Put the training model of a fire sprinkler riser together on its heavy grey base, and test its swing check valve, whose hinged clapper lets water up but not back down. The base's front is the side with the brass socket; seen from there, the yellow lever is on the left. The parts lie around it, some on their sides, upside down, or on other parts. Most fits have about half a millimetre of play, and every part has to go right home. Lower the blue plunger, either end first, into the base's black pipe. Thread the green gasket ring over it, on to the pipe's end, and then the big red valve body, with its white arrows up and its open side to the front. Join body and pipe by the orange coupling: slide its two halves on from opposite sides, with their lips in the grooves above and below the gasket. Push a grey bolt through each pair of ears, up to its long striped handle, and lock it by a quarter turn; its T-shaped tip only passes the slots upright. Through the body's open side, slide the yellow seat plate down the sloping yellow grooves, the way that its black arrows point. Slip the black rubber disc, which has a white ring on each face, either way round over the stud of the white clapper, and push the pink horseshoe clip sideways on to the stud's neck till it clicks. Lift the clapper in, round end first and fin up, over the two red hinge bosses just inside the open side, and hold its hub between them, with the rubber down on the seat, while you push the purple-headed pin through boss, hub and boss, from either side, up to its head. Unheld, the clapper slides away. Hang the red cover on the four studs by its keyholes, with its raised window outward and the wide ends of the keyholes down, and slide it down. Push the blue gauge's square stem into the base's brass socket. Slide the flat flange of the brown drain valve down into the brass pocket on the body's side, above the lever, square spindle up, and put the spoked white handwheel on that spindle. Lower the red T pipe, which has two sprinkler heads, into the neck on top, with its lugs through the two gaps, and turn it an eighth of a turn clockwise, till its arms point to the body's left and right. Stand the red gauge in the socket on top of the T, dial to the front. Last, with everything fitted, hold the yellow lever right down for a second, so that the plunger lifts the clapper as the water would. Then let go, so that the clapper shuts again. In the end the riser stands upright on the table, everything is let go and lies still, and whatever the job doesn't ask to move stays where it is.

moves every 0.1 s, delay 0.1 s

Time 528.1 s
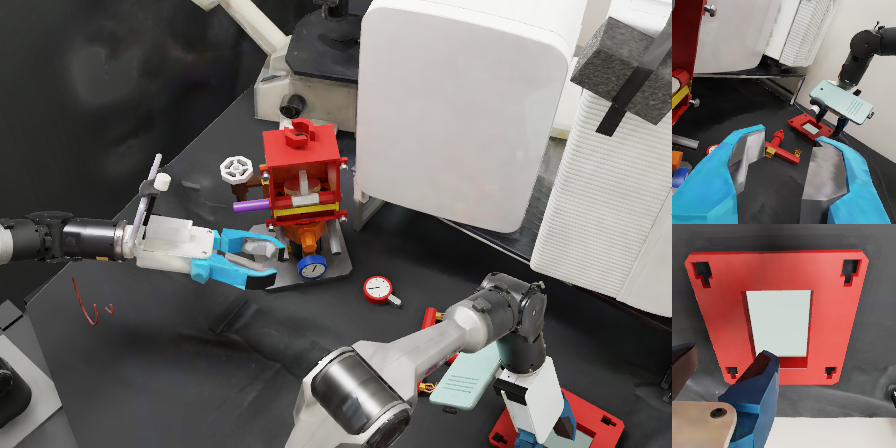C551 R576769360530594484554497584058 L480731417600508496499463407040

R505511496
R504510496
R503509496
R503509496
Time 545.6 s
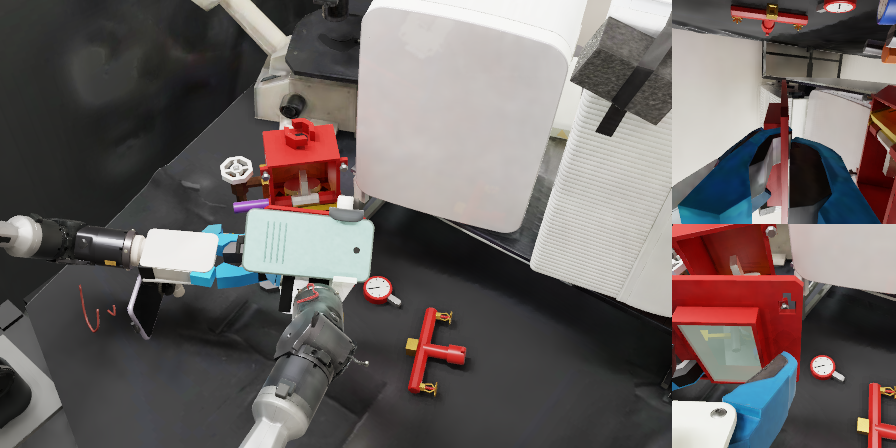C551 R491725416499555583600507496094 L480734419599509494506507600004

R500501503
hold
R499499501500500500460
R499499501500500500460
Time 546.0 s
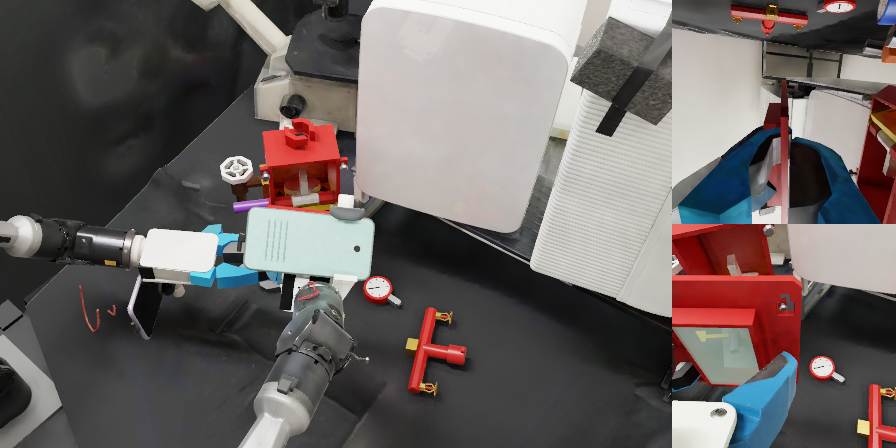C551 R491726416500555583600507496086 L480734419599509494506507600004

R500499501500500500460
R501498501501500500460
R501498501501500500460
R500499501500500500460
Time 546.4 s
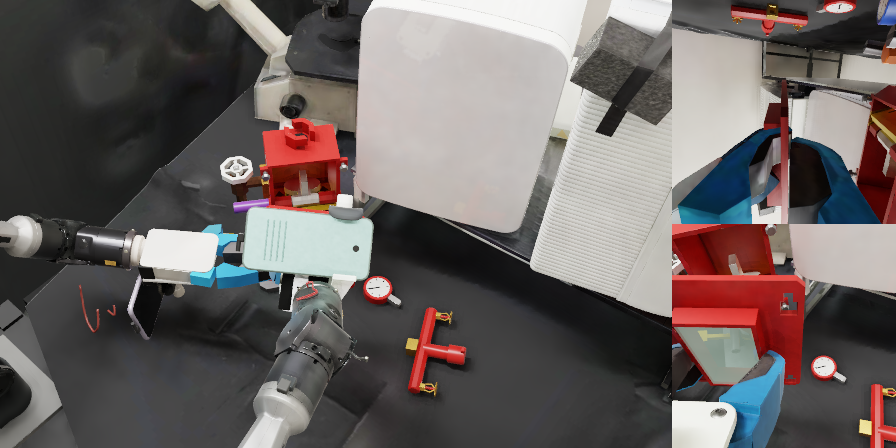C551 R490726416499555583600507496068 L480734419599509494506507600004

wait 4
L500500500501500500523
L500500500501500500523
L500501500501500500515
R500496499 L500504501
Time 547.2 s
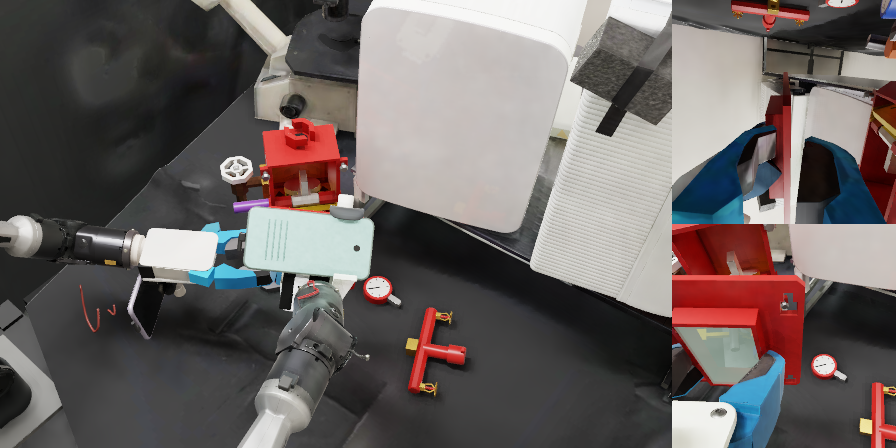C551 R490727417499556583600508496068 L480733419599508493506508600025

R500496499 L500505501
R500496499 L500505501
R500496500 L500505501
R500496500 L490504502
